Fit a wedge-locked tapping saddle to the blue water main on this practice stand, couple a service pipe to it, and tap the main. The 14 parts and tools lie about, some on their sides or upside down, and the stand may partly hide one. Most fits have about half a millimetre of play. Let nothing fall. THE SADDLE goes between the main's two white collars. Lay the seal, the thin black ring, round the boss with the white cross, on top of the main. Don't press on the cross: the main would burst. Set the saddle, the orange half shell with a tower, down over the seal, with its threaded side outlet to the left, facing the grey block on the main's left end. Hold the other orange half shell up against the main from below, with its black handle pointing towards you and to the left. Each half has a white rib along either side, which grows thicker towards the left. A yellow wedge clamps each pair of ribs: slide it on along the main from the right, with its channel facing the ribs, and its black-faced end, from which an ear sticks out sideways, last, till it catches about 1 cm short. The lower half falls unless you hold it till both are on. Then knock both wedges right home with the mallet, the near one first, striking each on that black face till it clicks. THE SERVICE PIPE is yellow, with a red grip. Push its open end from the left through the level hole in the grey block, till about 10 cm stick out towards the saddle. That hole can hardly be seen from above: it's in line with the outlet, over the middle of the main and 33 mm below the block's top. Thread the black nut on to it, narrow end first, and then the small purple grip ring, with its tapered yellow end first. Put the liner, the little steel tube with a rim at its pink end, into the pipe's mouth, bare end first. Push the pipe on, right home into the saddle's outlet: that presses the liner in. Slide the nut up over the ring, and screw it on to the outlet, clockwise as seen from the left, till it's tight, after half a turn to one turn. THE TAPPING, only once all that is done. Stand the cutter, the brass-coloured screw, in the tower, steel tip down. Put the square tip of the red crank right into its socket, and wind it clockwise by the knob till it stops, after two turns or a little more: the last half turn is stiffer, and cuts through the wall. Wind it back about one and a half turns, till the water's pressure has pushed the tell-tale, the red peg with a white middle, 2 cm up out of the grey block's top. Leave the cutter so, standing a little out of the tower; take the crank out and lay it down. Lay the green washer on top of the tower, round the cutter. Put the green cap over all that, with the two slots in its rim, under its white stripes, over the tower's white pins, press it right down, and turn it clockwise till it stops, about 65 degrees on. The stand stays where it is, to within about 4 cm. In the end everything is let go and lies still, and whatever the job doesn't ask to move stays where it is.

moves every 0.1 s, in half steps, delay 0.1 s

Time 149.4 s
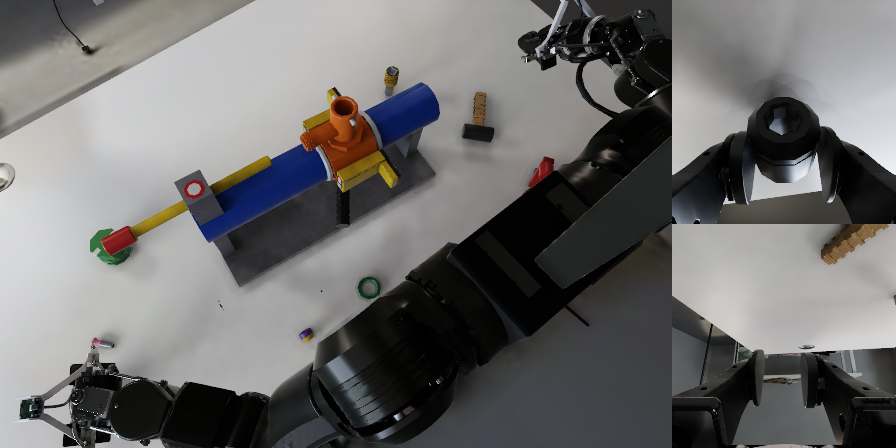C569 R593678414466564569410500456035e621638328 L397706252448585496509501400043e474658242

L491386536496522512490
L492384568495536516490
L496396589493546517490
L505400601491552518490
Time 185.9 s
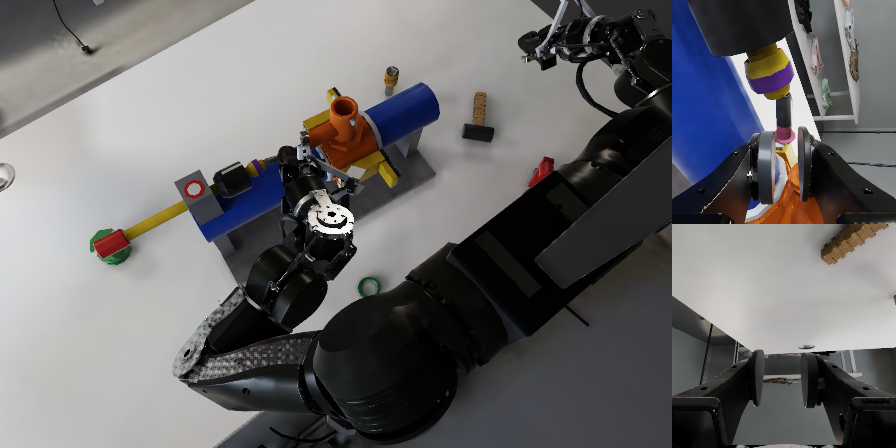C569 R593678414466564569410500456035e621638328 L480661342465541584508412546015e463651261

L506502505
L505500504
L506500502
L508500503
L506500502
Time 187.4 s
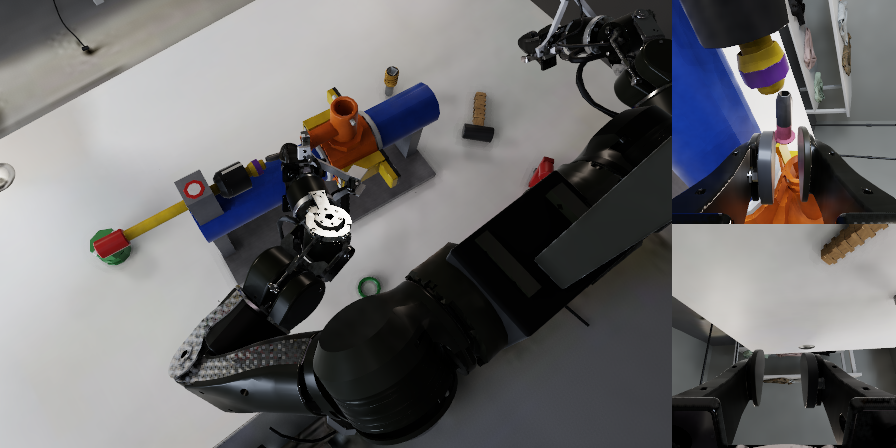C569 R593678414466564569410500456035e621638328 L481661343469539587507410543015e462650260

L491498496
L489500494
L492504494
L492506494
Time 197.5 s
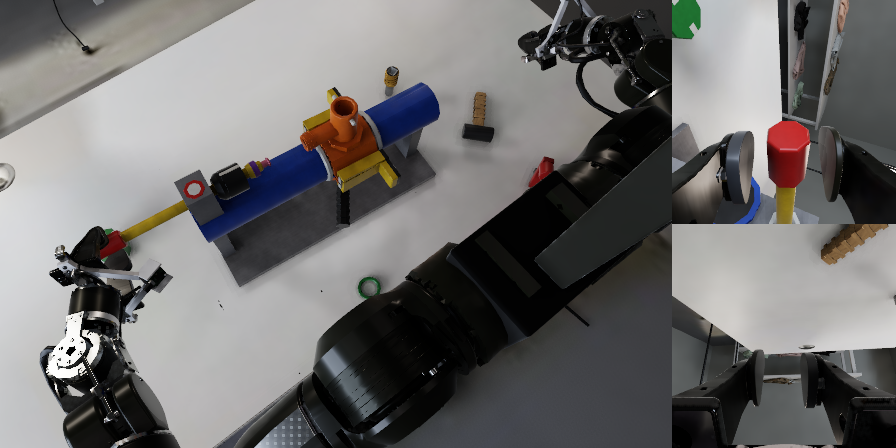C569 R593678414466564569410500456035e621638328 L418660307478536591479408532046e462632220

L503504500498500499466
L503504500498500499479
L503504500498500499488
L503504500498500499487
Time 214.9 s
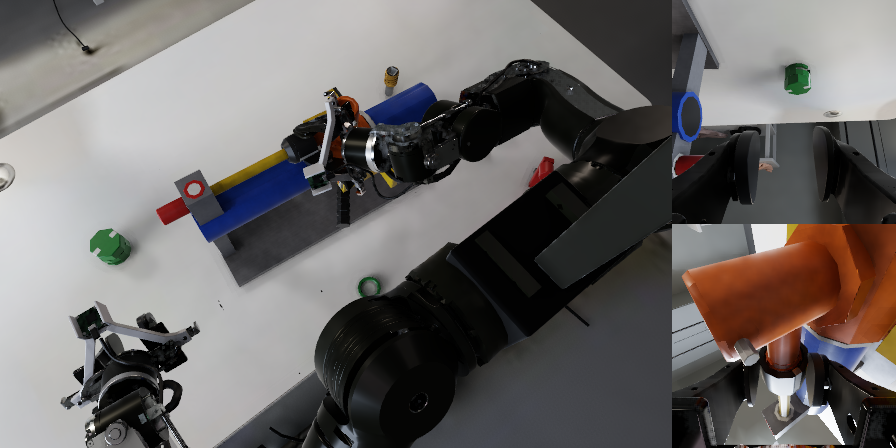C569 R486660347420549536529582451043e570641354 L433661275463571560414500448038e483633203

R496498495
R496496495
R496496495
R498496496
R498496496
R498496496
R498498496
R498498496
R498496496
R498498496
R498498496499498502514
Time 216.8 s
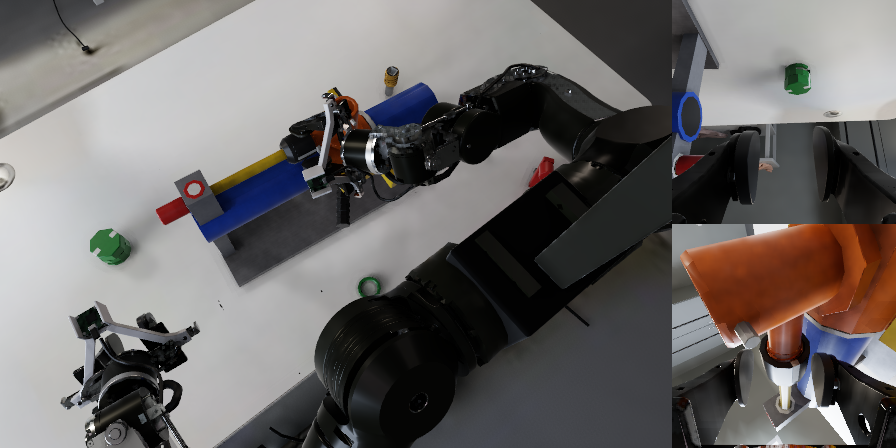C569 R485660345420550533529581449059e569642353 L433661275463571560414500448038e483633203

R487482521469504485507e477482511
R493488517461504476500e474474515
R494494511451504472500
R491494508450502470500
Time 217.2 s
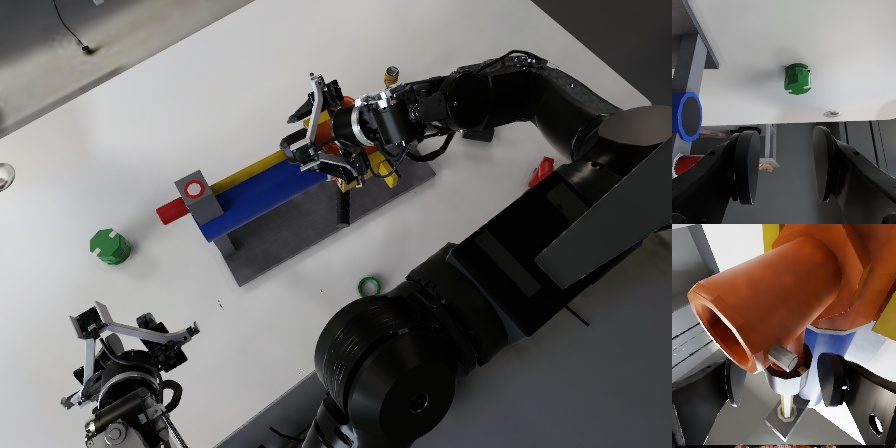C569 R486661347431570519540559429068e566638356 L433661275463571560414500448038e483633203

R494494508450502470500
R498496503451502469500
R500496500457500474492e475444524
R498496496461498476492e478442523
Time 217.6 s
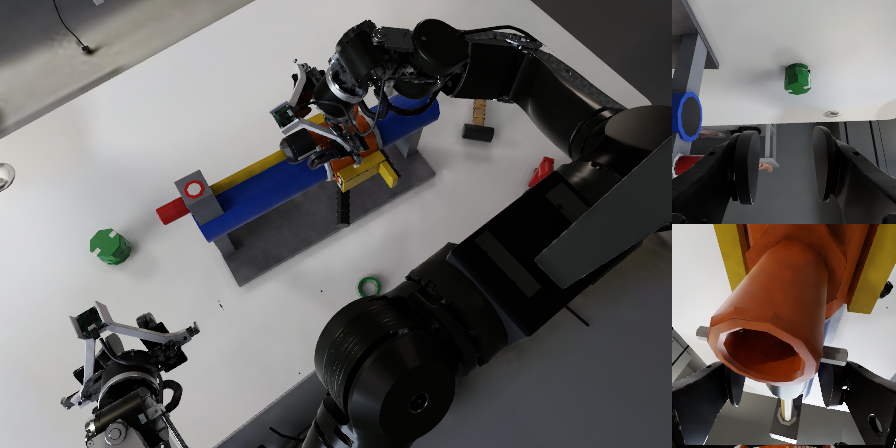C569 R486663346449585489549518414066e560632359 L433661275463571560414500448038e483633203

R502494497479496485465
R502492497492498494469
R506496485507494508483
R507498488523494517487e526492509
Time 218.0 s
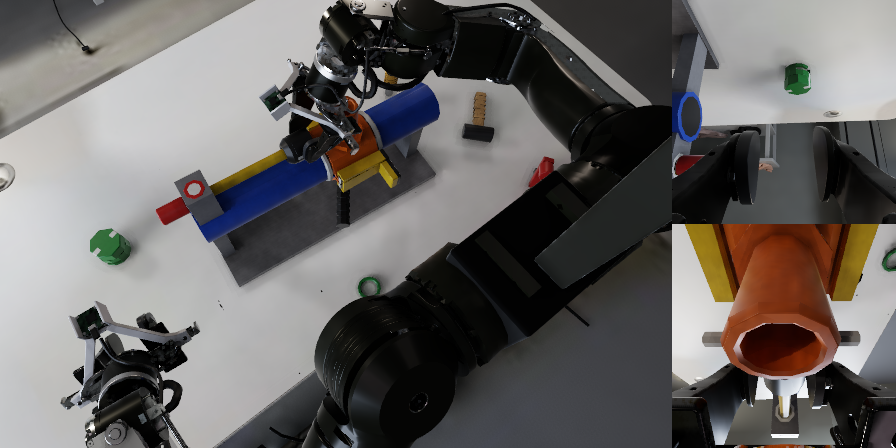C569 R487663345456587477551503414044e558626362 L433661275463571560414500448038e483633203

R506500482534494525487e531500505
R509502482540494527487
R507504483545494530490
R505508479545492530490
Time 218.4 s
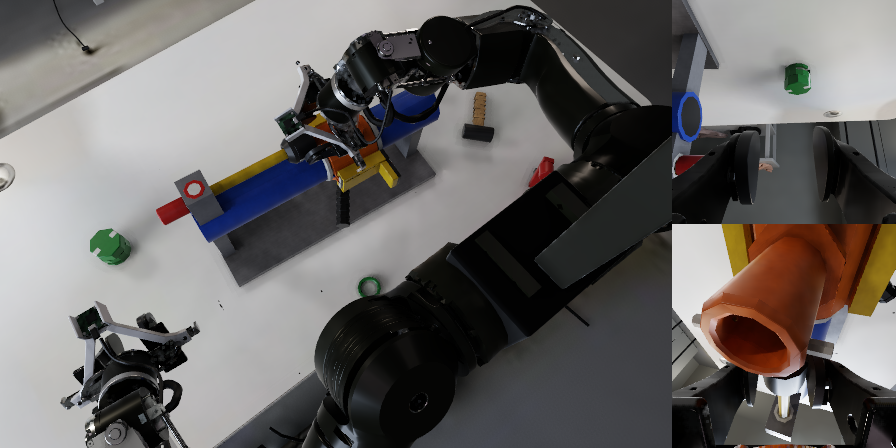C569 R487662346439579505547540421044e563628361 L433661275463571560414500448038e483633203

R504510481546494529490
R503510482543496529490e523568462
R502500491543498529490e525572456
R497494498542502531490
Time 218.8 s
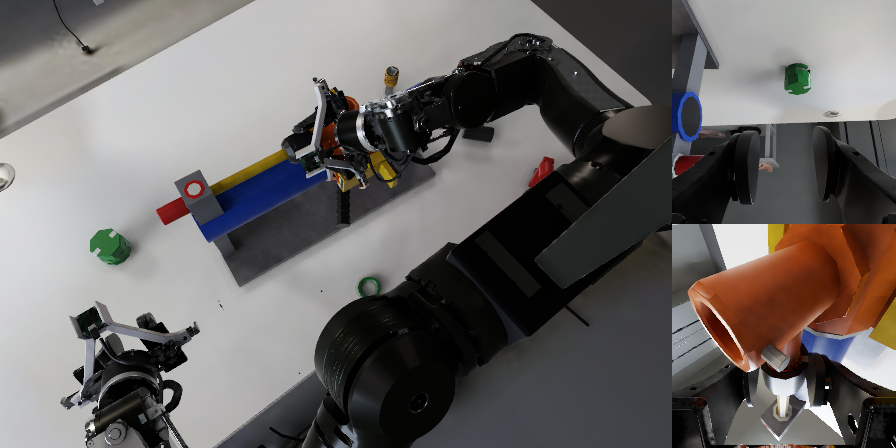C569 R486661347426561527537571440044e567635358 L433661275463571560414500448038e483633203

R499500494523500517490
R500502490505498506490e507518488
R499498492e503510492
R498496493
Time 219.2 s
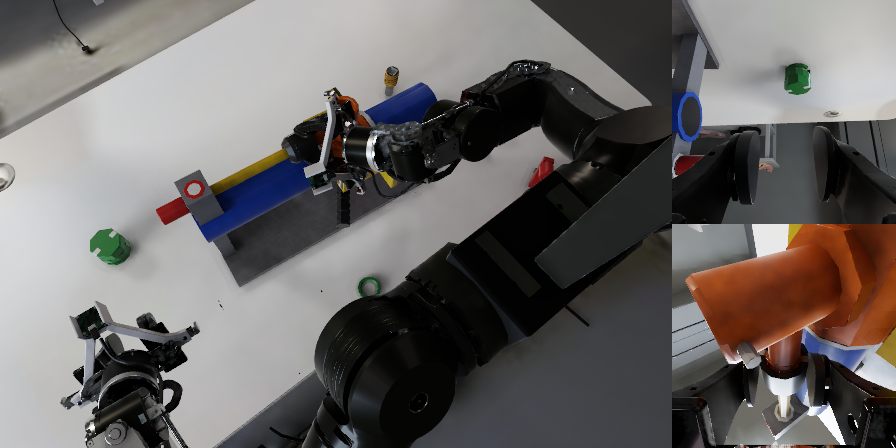C569 R486661347420549536528582451044e570641354 L433661275463571560414500448038e483633203

R498496493
R496496495
R496496495
R498496496
R498496496
R498498496
R498498496
R498498496500498500514
R498498496500498500513
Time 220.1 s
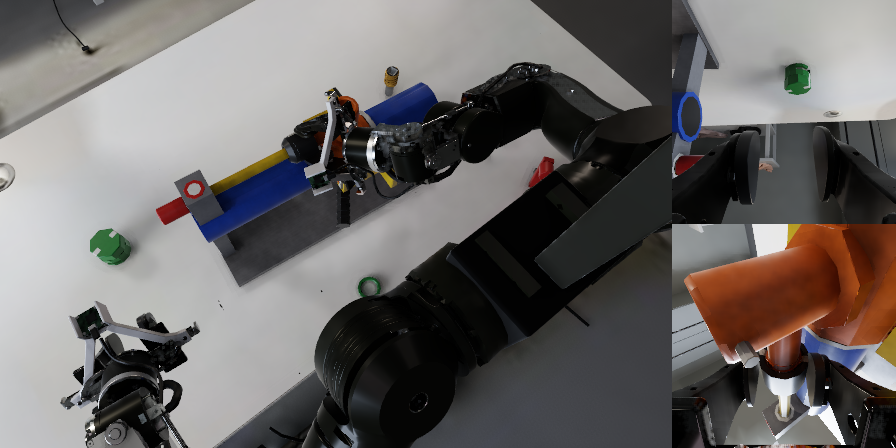C569 R486660347420548535528583451047e570642353 L433661275463571560414500448038e483633203

R500500500500500500509
R506508512
R504506511
R502504507
R496494512490504493512
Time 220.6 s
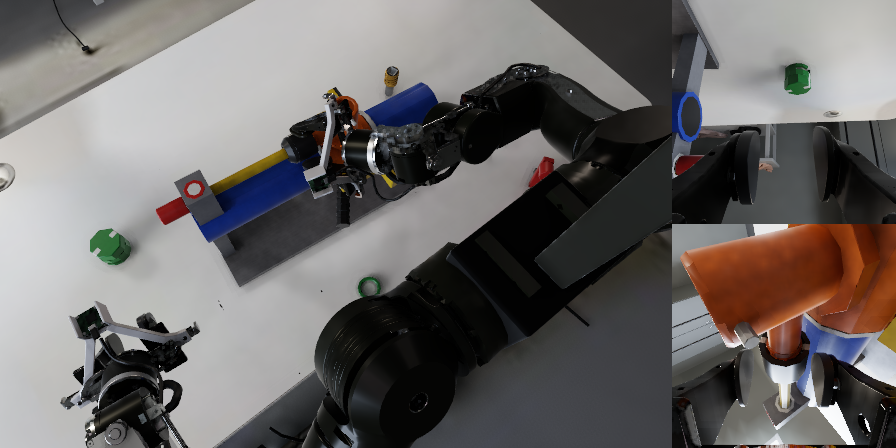C569 R485660345419548534528583451056e569641354 L433661275463571560414500448038e483633203

R490486517480504490512
R487482521467504483507e476482512
R492490514459504475500e472476514
R493494510451504472500
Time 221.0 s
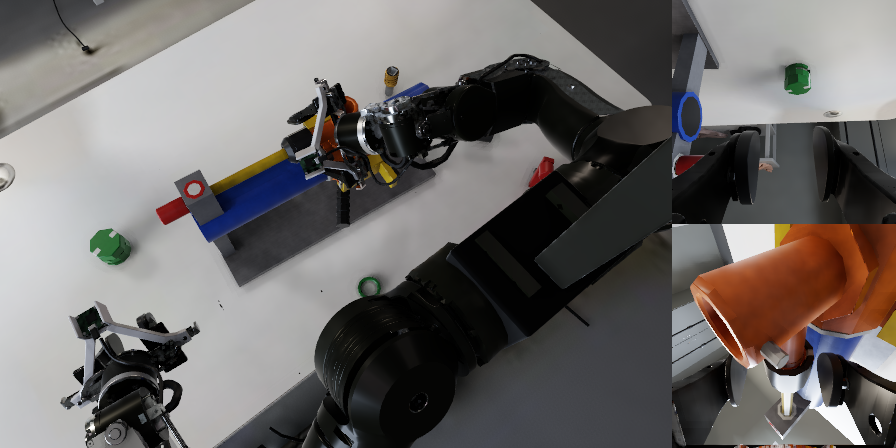C569 R485661347429566522538563433068e566638356 L433661275463571560414500448038e483633203

R494496508450502470500
R495496506450502470500
R498498503451502469500e471444526
R498496499456500472492e474442525
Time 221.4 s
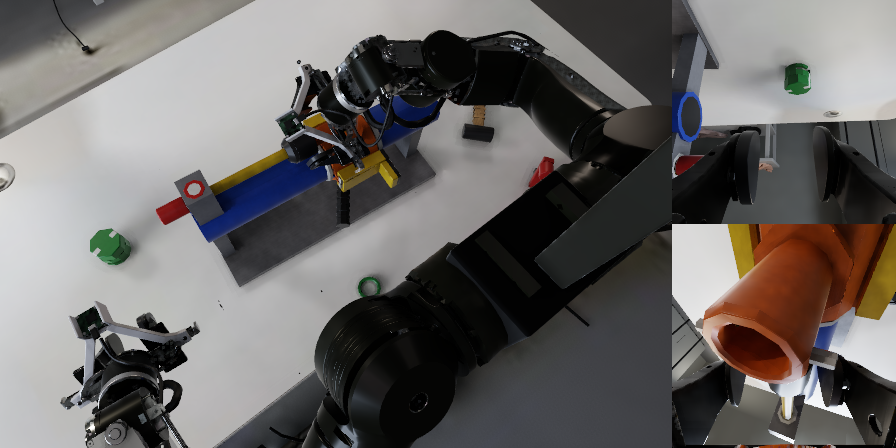C569 R486663346447584492548523415068e561632359 L433661275463571560414500448038e483633203

R500494503463498475492
R501494496476496485466
R502496487488496493469
R505498484507494508483e514482511
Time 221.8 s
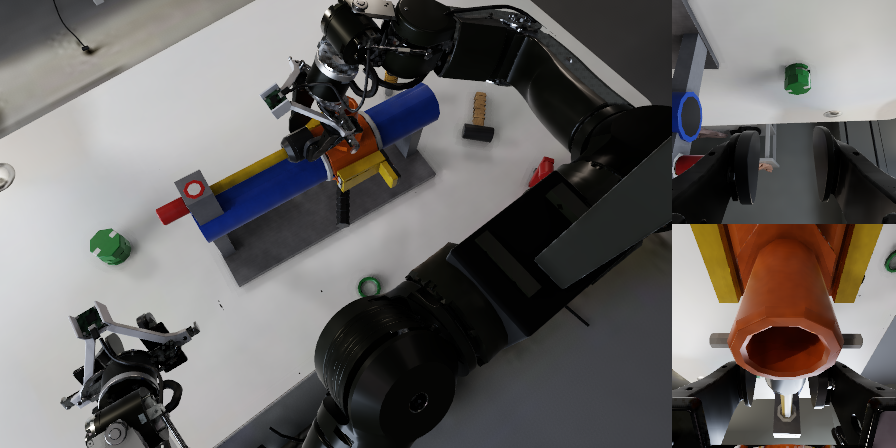C569 R487663345457587475551501414044e559626362 L433661275463571560414500448038e483633203

R506498485523494517487e526486512
R509500484535494523487
R507504483540494527487
R505506479542494531490
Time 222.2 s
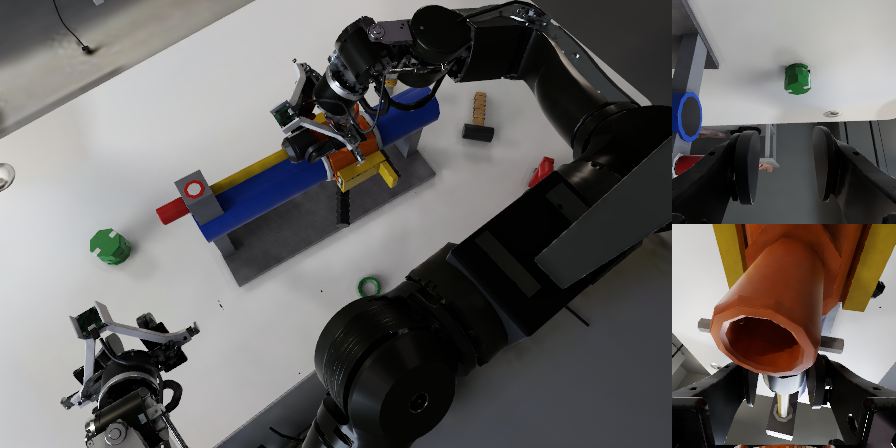C569 R487662346444583497549531418044e562626362 L433661275463571560414500448038e483633203

R505508479545494530490
R505510484545496530490
R503510485543496529490e526568462
R500502493543498529490e525574456
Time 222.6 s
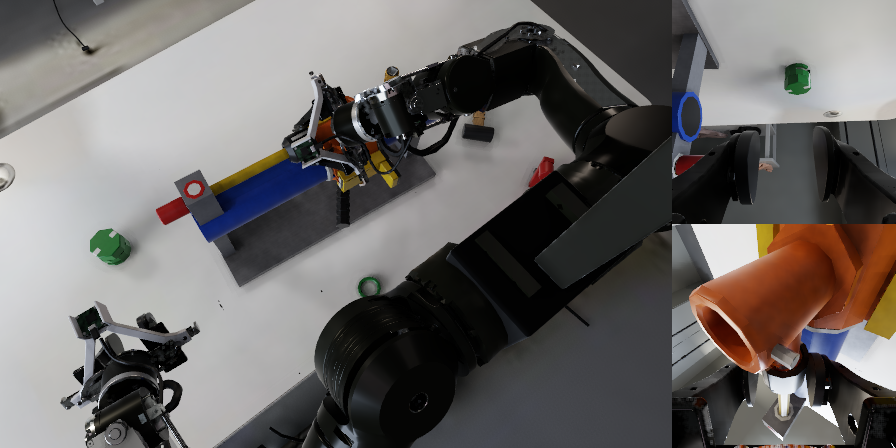C569 R486661347429567521540564434044e566632360 L433661275463571560414500448038e483633203

R497496500542502531490
R499500494523500517490
R502502491506498505490e505518486
R499500494e502510491
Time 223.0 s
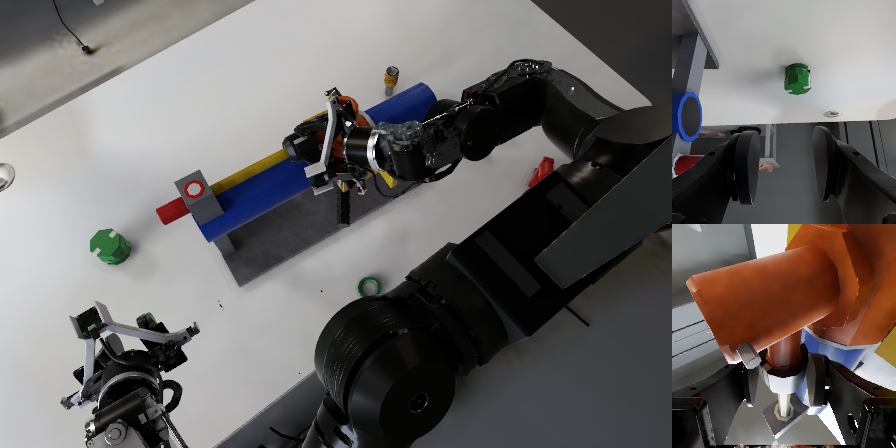C569 R486660347420549535529582451044e570641354 L433661275463571560414500448038e483633203

R498498496
R498498496
R498498496
R498498496
R498498496
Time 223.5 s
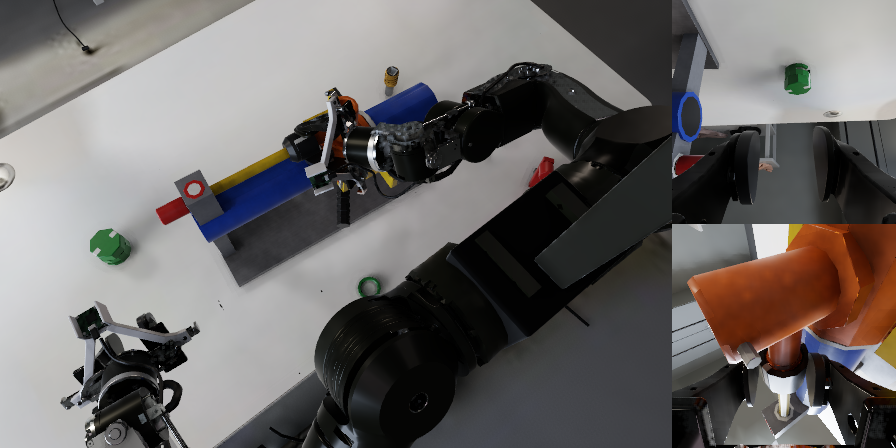C569 R486660347420549536529583451044e570642353 L433661275463571560414500448038e483633203

R498498496
R498498496
R498498496
R498498496
hold
R498498499500500500514
R498498499500500500513
R500500500500500500509
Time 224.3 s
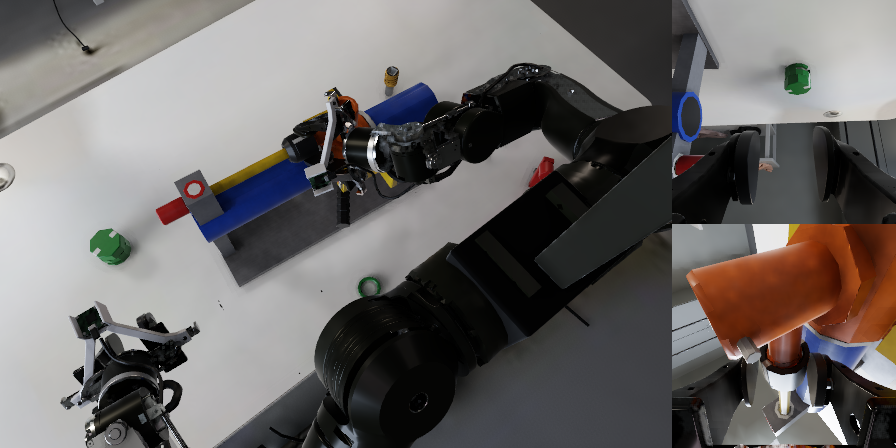C569 R486660346419548535528583451051e570642353 L433661275463571560414500448038e483633203

R506506509
R506506509
R502504507
R497494510489504494512
R490486517480506490512
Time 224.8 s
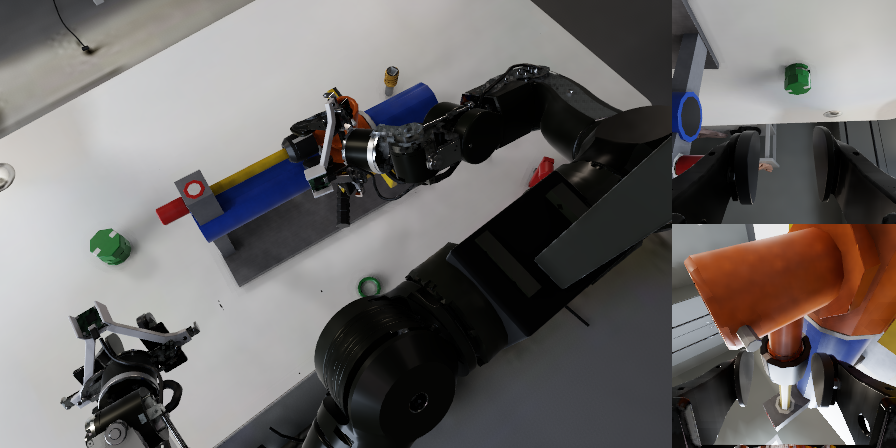C569 R486661345420551532530580448061e569641354 L433661275463571560414500448038e483633203

R489484519469504482507
R492490514459502475500e473474517
R493492512453502473500e471468519
R493496510450504470500
